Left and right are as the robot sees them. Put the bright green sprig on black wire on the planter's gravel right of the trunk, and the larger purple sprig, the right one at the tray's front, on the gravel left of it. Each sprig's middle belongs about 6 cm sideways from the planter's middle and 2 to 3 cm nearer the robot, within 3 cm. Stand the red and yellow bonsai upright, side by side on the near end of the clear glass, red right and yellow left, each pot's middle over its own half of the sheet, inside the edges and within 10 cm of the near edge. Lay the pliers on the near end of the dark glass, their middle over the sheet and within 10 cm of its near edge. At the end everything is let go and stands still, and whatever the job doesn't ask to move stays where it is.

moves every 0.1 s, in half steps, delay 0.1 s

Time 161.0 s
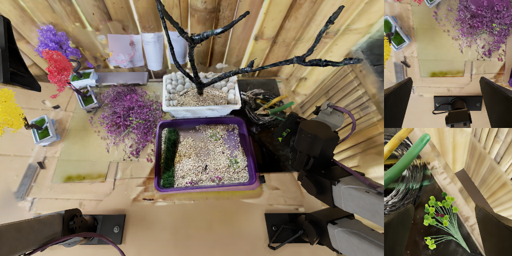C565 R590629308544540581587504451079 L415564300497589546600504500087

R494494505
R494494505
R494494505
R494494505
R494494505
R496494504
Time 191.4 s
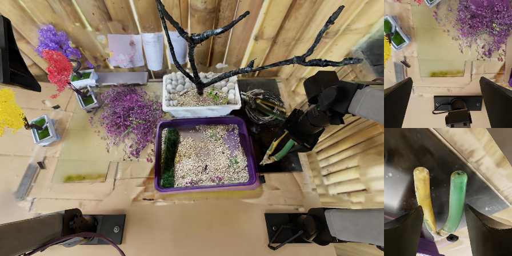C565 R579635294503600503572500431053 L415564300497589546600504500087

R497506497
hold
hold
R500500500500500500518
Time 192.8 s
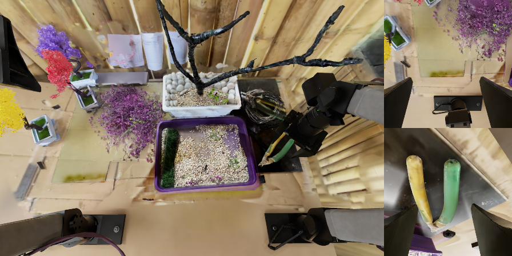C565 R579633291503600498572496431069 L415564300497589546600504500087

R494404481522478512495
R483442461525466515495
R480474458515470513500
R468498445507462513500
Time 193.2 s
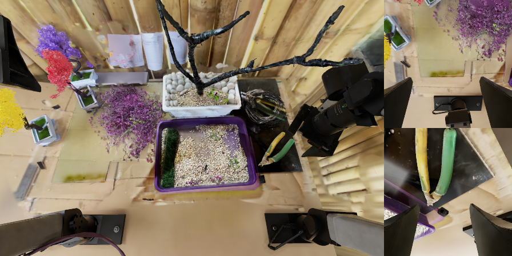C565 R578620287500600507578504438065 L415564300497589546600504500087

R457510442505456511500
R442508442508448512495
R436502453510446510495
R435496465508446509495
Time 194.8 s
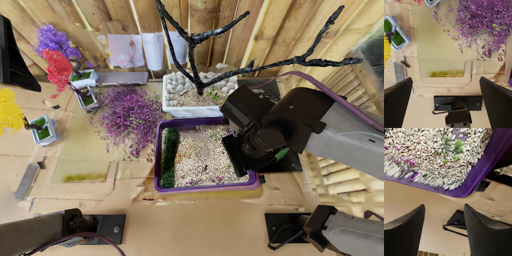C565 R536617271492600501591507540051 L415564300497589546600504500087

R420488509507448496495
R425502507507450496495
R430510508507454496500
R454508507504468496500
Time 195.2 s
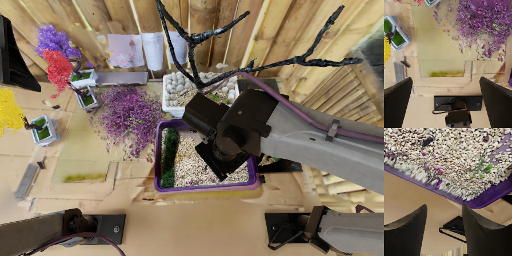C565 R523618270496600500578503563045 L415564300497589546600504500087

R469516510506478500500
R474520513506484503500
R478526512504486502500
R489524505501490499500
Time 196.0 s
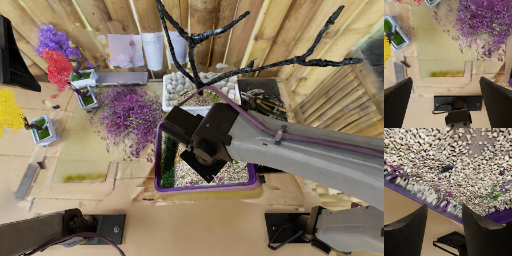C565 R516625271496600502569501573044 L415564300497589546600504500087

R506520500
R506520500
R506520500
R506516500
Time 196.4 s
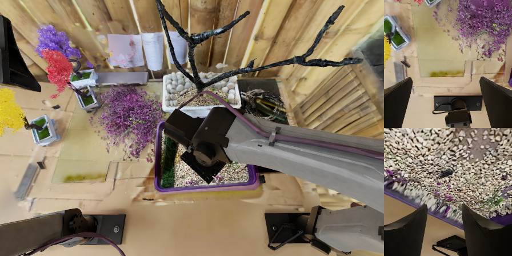C565 R516628271496600502569501573044 L415564300497589546600504500087

R506512500
R504508499
R504506499
R506506500
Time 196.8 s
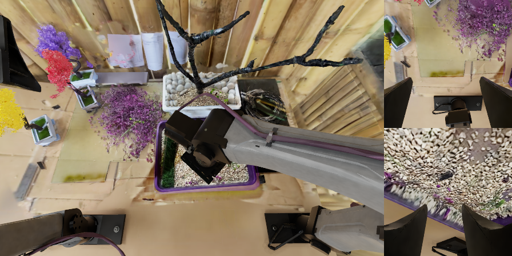C565 R517629271496600502568501573044 L415564300497589546600504500087

R503506500
R503506500
R503504500
R503504500
R503504500
R503504500
R504504502
R503504500
R503502500
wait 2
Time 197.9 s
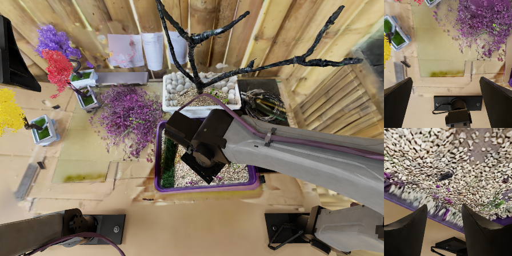C565 R517629271497600502568501574044 L415564300497589546600504500087

hold
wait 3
R503508497
R502514496497500497500
R502514496
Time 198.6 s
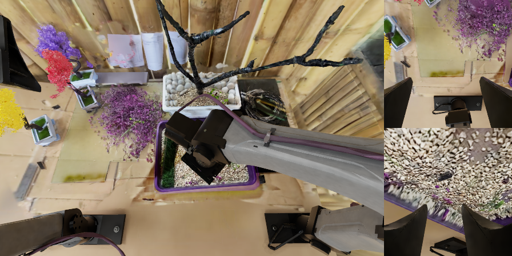C565 R517630271497600502567500574044 L415564300497589546600504500087

R499516496496500496500
R497514494
R496514496497502497500
R496512498497502497500
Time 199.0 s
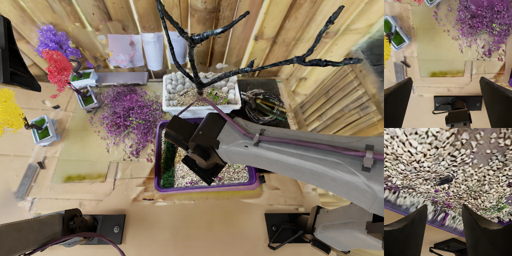C565 R518633270501600500567500574044 L415564300497589546600504500087

R496514498
R494512500
R494512497497502500500
R496516496496502498500
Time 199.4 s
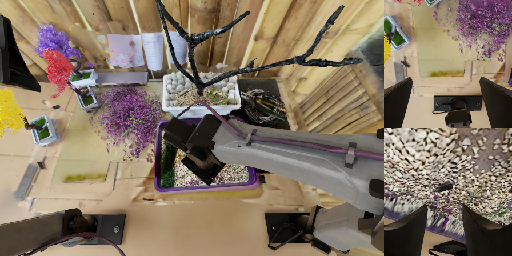C565 R518635270502600500567499574044 L415564300497589546600504500087

R497518497
R500500500500500500500
hold
R500498500
hold
R500494500
R499494501
R499492501
R497490503
R496488504
R494486503
R494486503
R493486504
R491486503
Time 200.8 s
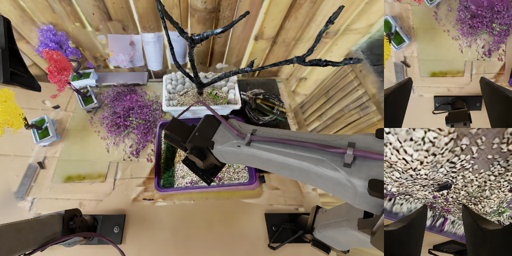C565 R518635270503600500567498574044 L415564300497589546600504500087

R490486504
R491492503499500501500
R493498501
R493498501
R493498501497500500460
R494498500497500500460
R494498503500502500476
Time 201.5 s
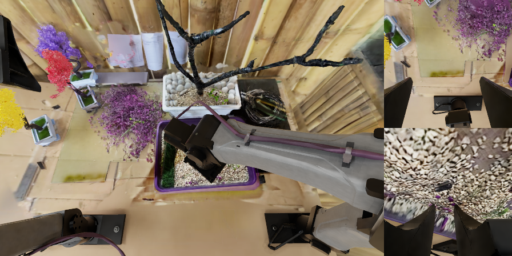C565 R518635270504600499567498575021 L415564300497589546600504500087

R494498503500502500483
R494498503500502500483
R494498503500502500483
R494498503
R494498503
R494498503
R494498503
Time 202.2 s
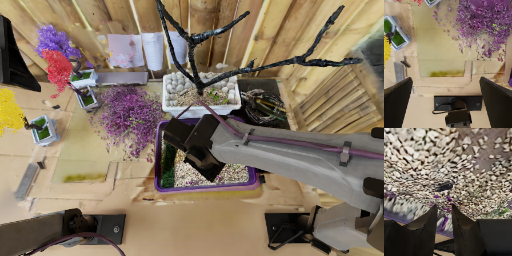C565 R518635270504600499567498575018 L415564300497589546600504500087

R496498504
R497498503
R497498503
R499496501
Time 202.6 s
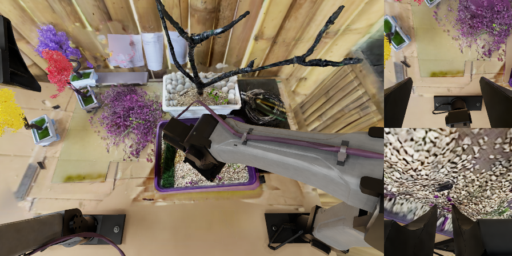C565 R518635270505600498567498575018 L415564300497589546600504500087

R499498501
R497498503
hold
R499498501
R499498501
R499496501
R499498501
R499498501
R499496501
R499496501
R499498501
R497498503
R499498501
R499496501
R499498501
R497496503
R499496501
R499474501
R497452503
R491418505
R487392509505500509490
R479374525518502513490
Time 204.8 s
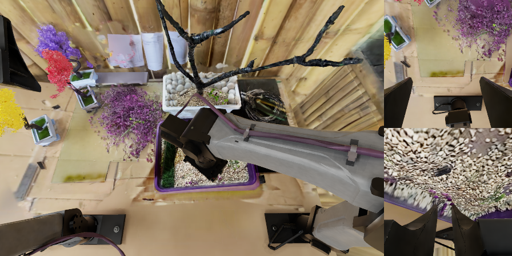C565 R520628269509599496566497575018 L415564300497589546600504500087

R472364537532502517490
R467380553546504517490
R468402560552506514490
R474424563555508509490
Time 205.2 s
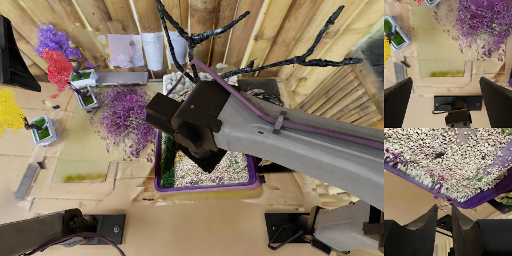C565 R514611275505599509567490574018 L415564300497589546600504500087

R477434566556510507490
R475442567558512506490
R474446571558512506490
R469450573558512506490
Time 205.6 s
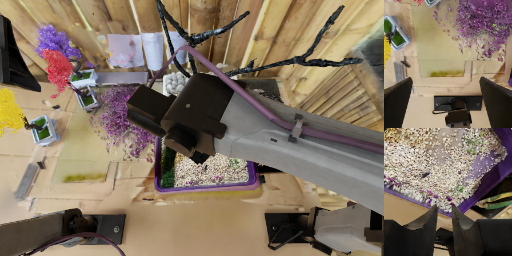C565 R509603285503593538569471566018 L415564300497589546600504500087

R469456573558514503490
R471460571558514500490
R471458571558514500490
R472454570559516502490
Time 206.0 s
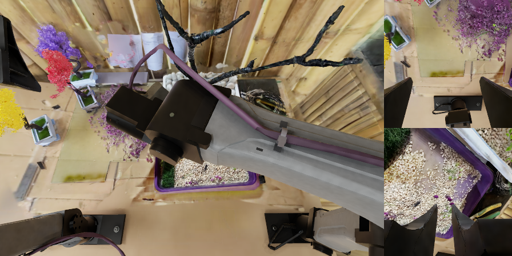C565 R503600295504579561572455554018 L415564300497589546600504500087

R472450570559516502490
R472450570559516502490
R475452570558518500490
R478458573557518499490
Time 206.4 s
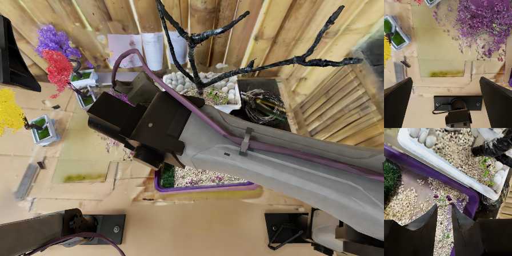C565 R496596305507560580575444535018 L415564300497589546600504500087

R481462576558520498490
R493478575547518494490
R508490570536516491490
R517494556523512489490
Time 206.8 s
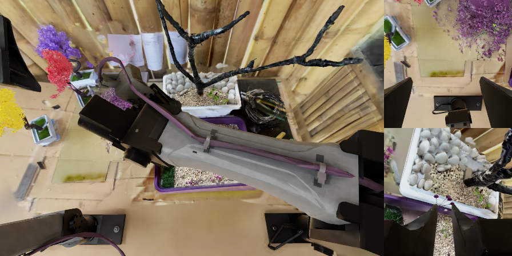C565 R488595315510539592579441516018 L415564300497589546600504500087

R530508546515510486490
R531518536506508486490
R529524528502504487490
R525520523502504490490
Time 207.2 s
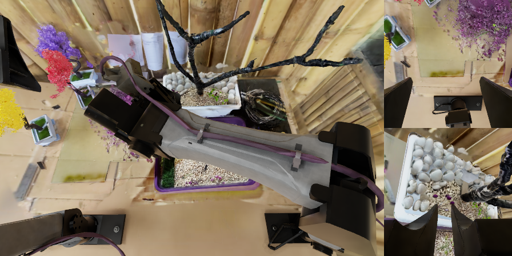C565 R490597321514534593579439510017 L415564300497589546600504500087

R523516519500504492490
R522516518500504492490
R519518518500502494490
R519518518500502494490
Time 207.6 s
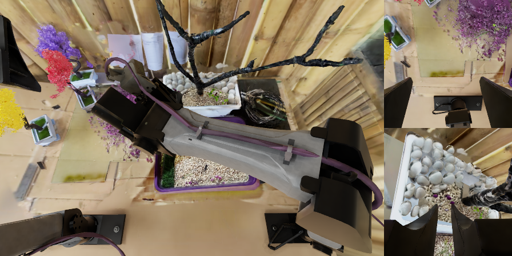C565 R490599323514533593578438510017 L415564300497589546600504500087

R521516516499502493490
R519516515499502493490
R517514512
R517514509
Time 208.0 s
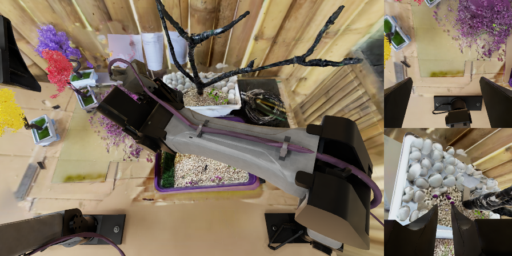C565 R491600325515532593577437509017 L415564300497589546600504500087

R515510508
R515508508
R515508508
R515508508
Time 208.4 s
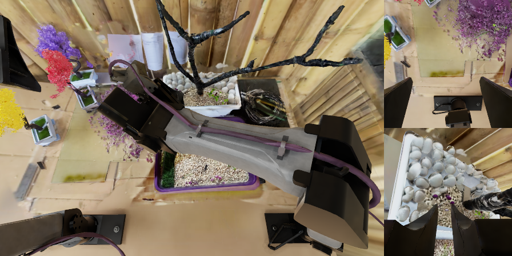C565 R491600325515532593577436510017 L415564300497589546600504500087

R515508508
R514508506
R514508506
R511504506
R510504505
R508504503
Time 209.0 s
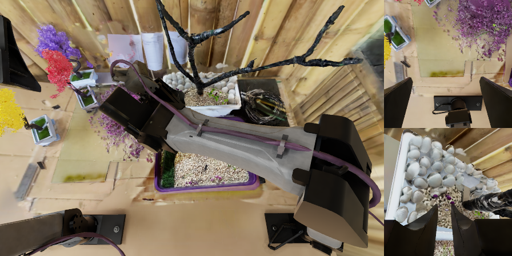C565 R492601325516532593576436509017 L415564300497589546600504500087

R510504505
R510504505
R508504503
R508504503
R508502503
R508502503
R508502503
R508502503
R508502503
R507502504
R506500503
R506500503
R504500502
R508506503 L493512507504492504500
R510512505 L485524514507486510500
R514516506 L475544515511474517500
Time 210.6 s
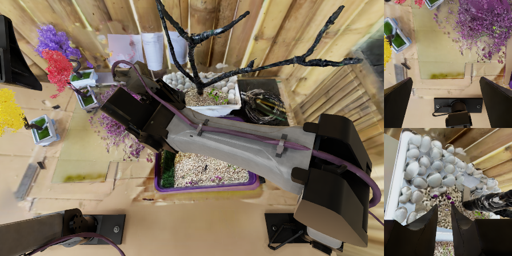C565 R493602326516532593576436509017 L414566302495588548600505502087

R515514508 L468554513515466525500
R513510505 L464558509518458525493
R511504503 L459562506519454526493
R507500502 L457564504519454526493
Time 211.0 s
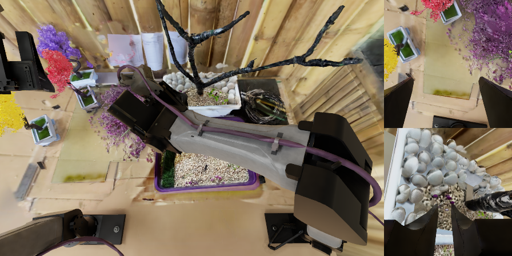C565 R494605327517532593576435508017 L410576307477580556597516518081

R507500502 L456564503519452526500
R507500502497500503515 L455564501522452526495
R508500500497500503515 L455564499522452526500
R502486487497500503513 L455562493523454528495
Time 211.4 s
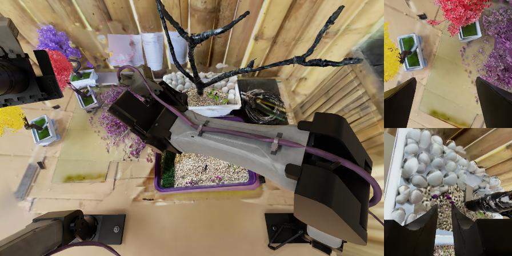C565 R494604327518531594575435507023 L406587310458569559590523537076

R492480471496498504500 L455560490525454526500
R485462451496496507500 L457558483525454526500
R477444437500496511500 L458556482525456523500
R471442448502496517500 L468538481518466519500
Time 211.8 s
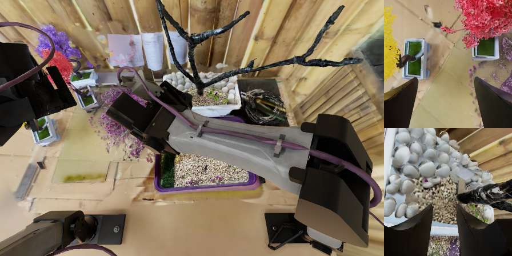C565 R496604321521533592569428510030 L400599312437552558576525560072

R479432454507496534500 L468540478518464519495
R499426458507498543500 L467546482522462521495
R524430456505494550500 L465560475521460519494
R531440454504490557500 L463564466518458519500
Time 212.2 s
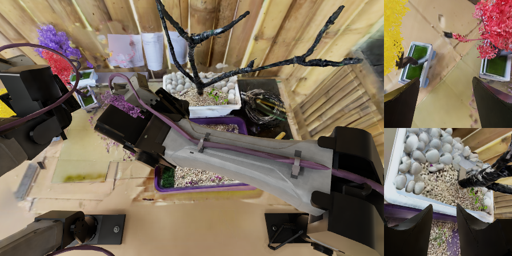C565 R495599315516534593576436511030 L396604313426539554565521573067

R540458455501486557500 L462556465521458519500
R541470456497486552500 L460552463519458518500
R544478456497484549500 L460546458515462516500
R540480457497484549500 L463540458514464515500
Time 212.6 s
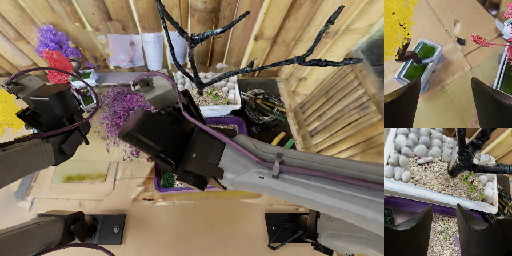C565 R503594308499534594591462515030 L391614311413523543547512588065

R526482470496486537500 L471528464507472510500
R521482472496488534500 L473524465501476507500
R518486475498488532500 L474518469505478506500
R522486477498490530500 L477518472505482506500
